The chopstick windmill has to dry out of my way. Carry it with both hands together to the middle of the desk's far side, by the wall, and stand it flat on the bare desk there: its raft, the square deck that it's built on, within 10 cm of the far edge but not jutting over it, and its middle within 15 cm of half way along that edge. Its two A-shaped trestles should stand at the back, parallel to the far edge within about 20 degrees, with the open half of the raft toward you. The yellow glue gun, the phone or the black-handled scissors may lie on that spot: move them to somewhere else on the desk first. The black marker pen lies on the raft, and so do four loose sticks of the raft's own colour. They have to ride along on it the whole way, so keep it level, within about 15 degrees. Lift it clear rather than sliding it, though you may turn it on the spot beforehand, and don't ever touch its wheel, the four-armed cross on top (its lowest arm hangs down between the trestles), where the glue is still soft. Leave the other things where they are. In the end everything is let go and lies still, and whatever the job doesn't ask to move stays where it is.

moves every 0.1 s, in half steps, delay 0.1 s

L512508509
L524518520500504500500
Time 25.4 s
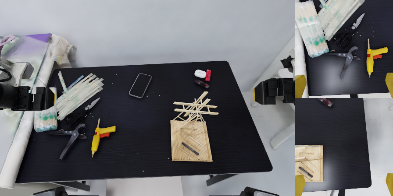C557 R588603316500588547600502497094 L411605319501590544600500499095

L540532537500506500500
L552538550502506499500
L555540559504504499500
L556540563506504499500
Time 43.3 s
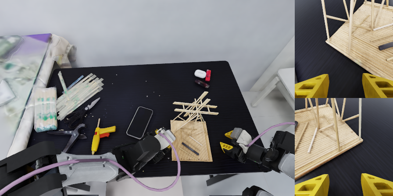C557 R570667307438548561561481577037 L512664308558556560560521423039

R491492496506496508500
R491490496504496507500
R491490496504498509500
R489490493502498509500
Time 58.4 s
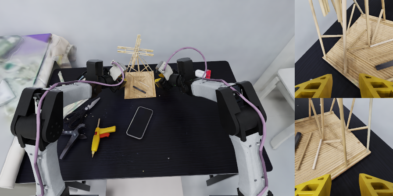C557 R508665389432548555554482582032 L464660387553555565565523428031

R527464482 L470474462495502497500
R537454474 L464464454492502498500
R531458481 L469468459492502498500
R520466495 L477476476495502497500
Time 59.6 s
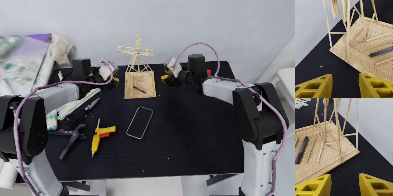C557 R515654385431544557554480582032 L458652380554555564565521427031

R500516500
R500516502
R500512502
R500506502
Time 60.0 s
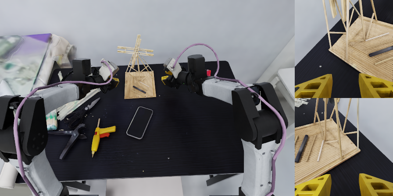C557 R515656385431545556554480582032 L458652380554555564565521427031

hold
R501494502
R500494502
R500494502
R500494502
R501496502
R501496502
R500496502
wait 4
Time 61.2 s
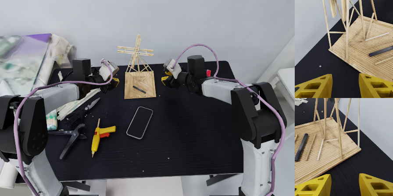C557 R515657385431545556554481582032 L458652380554555564565521427031

hold
hold
hold
hold
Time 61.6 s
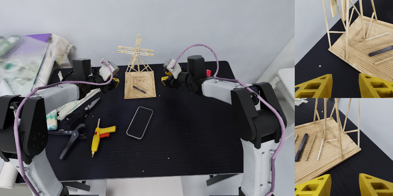C557 R515657385431545556554481582032 L458652380554555564565521427031

hold
hold
hold
hold
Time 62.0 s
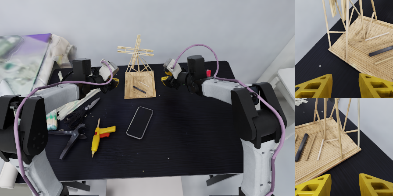C557 R515657385431545556554481582032 L458652380554555564565521427031

hold
hold
hold
hold
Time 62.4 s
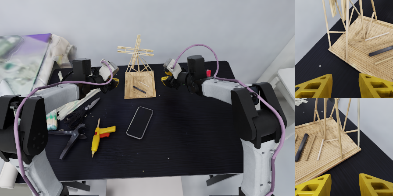C557 R515657385431545556554481582032 L458652380554555563565521427031

done
